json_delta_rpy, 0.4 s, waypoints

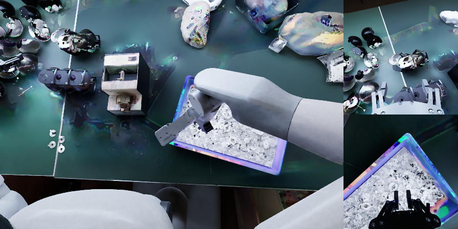R 289 -156 103, -6 16 -99, 80 60 4, 16. L 470 415 268, 79 -20 -57, -26 -97 -1, 71. Camera 147 -193 845, 22 16 -96, 3 -99 -16

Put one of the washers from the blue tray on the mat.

{"right": {"position": {"x": -0.3, "y": -61.8, "z": -14.7}, "rotation": {"roll": -7.1, "pitch": -1.0, "yaw": -19.3}, "grip": 0.56}, "left": {"position": {"x": -0.2, "y": -0.1, "z": 0.0}, "rotation": {"roll": 0.0, "pitch": 0.1, "yaw": 0.0}}}
